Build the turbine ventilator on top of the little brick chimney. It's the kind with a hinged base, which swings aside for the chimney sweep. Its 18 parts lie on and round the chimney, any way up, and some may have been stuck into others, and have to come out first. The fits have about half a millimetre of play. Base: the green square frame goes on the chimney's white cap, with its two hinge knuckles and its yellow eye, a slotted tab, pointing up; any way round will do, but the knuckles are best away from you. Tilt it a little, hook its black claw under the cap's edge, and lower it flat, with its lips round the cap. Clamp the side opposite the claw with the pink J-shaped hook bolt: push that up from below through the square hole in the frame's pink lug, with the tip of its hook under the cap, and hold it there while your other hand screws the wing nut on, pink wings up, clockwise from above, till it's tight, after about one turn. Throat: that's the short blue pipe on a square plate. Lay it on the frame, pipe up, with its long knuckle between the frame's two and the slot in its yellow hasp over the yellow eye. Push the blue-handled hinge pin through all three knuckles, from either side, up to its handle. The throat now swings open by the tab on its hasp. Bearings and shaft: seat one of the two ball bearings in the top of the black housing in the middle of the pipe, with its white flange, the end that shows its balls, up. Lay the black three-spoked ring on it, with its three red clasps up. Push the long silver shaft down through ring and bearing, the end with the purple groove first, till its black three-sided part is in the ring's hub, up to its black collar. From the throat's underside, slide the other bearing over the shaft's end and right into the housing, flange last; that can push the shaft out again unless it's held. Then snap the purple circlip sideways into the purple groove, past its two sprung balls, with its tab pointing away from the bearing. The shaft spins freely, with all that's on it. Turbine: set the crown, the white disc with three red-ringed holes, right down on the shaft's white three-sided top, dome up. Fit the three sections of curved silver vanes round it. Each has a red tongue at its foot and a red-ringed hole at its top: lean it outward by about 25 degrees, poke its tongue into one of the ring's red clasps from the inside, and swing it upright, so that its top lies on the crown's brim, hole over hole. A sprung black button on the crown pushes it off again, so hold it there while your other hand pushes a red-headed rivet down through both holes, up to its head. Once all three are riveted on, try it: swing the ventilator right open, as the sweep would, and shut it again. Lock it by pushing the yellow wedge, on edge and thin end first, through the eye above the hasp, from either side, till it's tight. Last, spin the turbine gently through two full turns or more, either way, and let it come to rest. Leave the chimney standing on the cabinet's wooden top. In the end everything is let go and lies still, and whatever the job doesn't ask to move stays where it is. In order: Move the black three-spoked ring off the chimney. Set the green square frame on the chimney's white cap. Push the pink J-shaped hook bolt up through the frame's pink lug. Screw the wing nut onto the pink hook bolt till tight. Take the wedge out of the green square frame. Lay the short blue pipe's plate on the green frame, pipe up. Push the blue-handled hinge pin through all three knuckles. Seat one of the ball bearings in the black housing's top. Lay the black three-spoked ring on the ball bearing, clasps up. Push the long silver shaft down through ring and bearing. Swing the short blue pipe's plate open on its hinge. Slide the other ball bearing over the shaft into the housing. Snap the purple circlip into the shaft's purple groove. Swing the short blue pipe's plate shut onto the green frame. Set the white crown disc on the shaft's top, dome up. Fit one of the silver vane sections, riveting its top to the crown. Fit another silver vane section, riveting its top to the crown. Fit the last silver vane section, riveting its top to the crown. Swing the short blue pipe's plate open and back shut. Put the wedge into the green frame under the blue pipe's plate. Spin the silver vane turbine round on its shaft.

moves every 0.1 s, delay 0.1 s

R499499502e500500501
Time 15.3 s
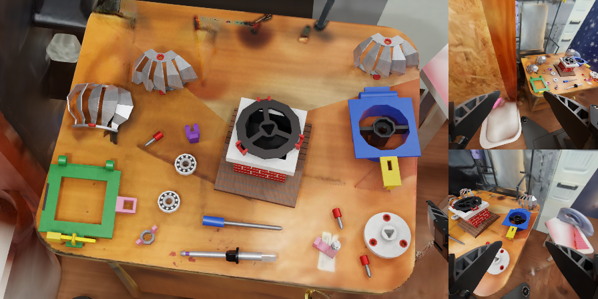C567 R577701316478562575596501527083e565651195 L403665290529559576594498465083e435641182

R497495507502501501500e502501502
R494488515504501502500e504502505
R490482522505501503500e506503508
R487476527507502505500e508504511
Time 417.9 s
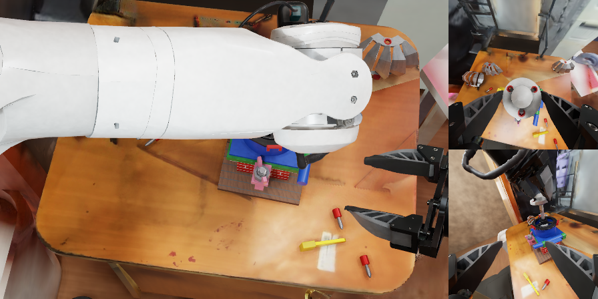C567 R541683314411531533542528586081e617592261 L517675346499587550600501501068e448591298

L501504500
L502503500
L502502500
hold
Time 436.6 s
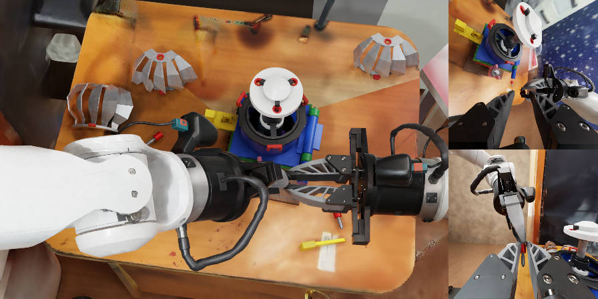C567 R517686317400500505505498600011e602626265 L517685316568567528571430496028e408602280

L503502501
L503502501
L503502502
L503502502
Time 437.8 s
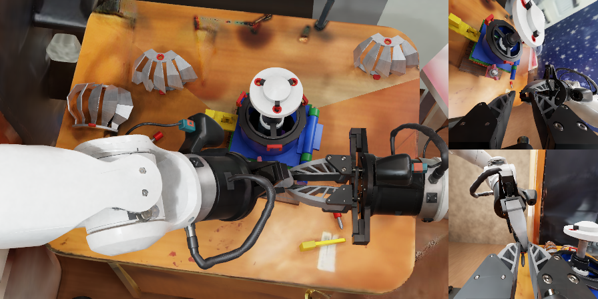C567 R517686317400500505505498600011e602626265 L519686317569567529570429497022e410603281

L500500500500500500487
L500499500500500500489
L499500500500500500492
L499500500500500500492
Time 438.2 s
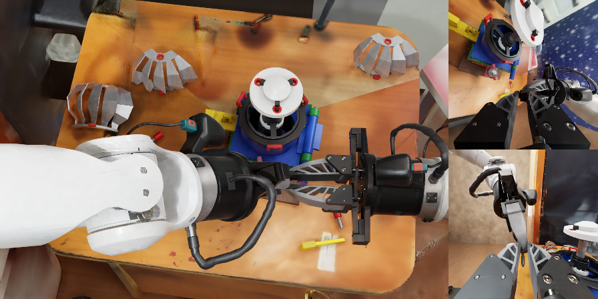C567 R517686317400500505505498600010e602626265 L520686317569567528570429497011e410603281

L499500500500500500495
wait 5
R500500500500500500519
R500500500500500500519
R500500500500500500514
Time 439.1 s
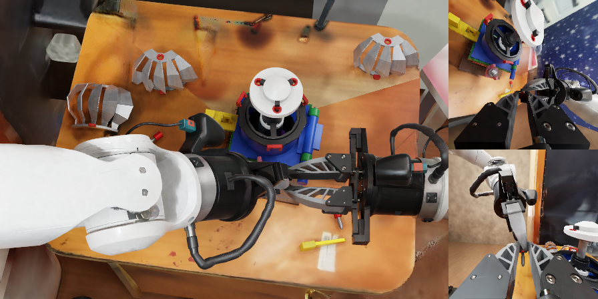C567 R517686317400500505505498600027e602626265 L519686317569567528570429497011e410603281

hold
hold
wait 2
R506500499
R512500499
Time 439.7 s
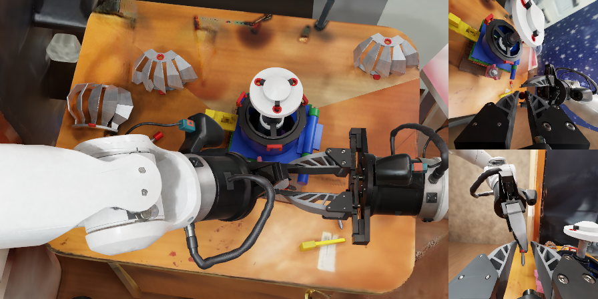C567 R517685317400499505505498600028e602626265 L519686317569567528570429497011e410603281

R509501500
R509502500499501500480
R511502500499502500480e503506490
R515503501499502500490e504506488
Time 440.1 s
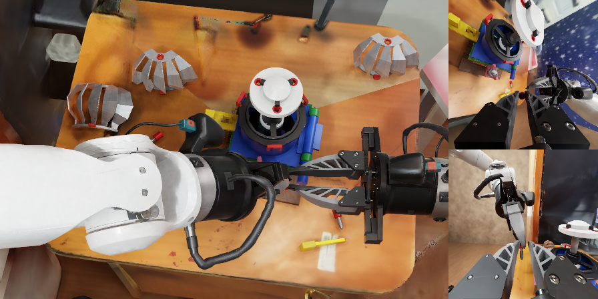C567 R522686317400500507507498600008e603626264 L519686317569567528570429497011e410603281

R514502501498502500500
R509502501
R507503503498503499500
R509505507497506499500
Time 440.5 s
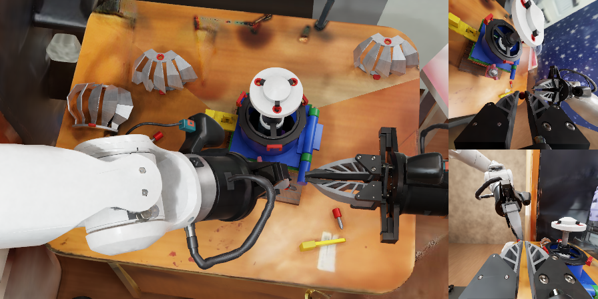C567 R526686318400501509509500600006e605627261 L519686317569567528570429497011e410603281

R510506507496506499500
R508505506496505499500e502504491
R508506508496506499500e502505491
R507506510496507499500
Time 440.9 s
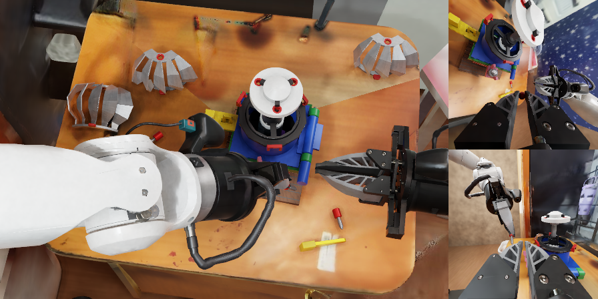C567 R530688323402503519519505598006e606627259 L519686317569567528570429497011e410603281

R507507510496507499500
R507506509496506499500
R506506507496505499500
R506506509497505499500
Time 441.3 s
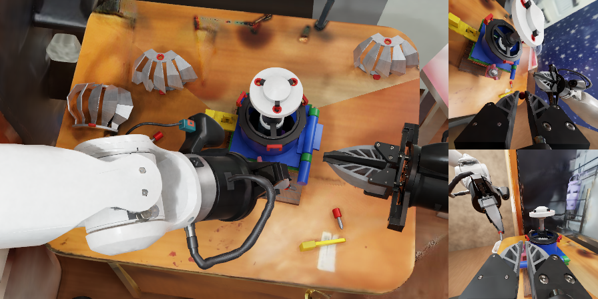C567 R533691327404506528528510595006e606628257 L519686317569567528570429497011e410603281

R507507509496506499500
R507507510496506499500
R506507509497505499500
R506507510497506498500
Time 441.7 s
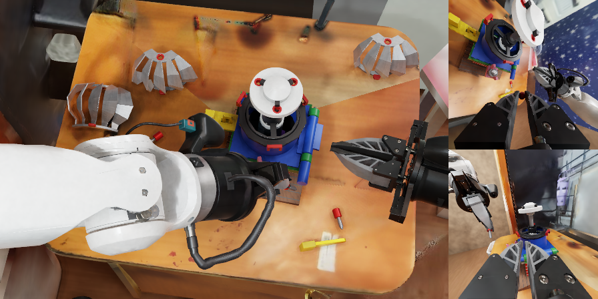C567 R536693331407509535536514592006e606628257 L519686317569567528570429497011e410603281

R504505507497504499500
R504505505497503499500
R506506509497505499500
R507506510497505499500
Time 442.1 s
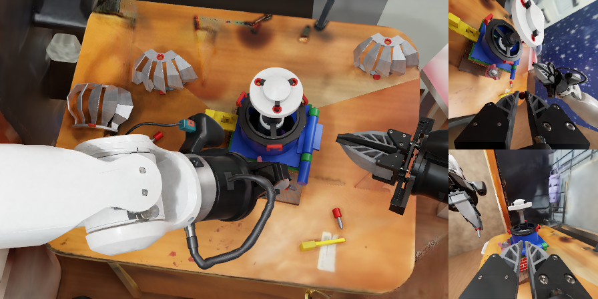C567 R539695336410513542544517588006e606628257 L519686317569567528570429497011e410603281

R507507510496505499500
R506506511497505499500
R505505511497505499500
R506505511497505499500
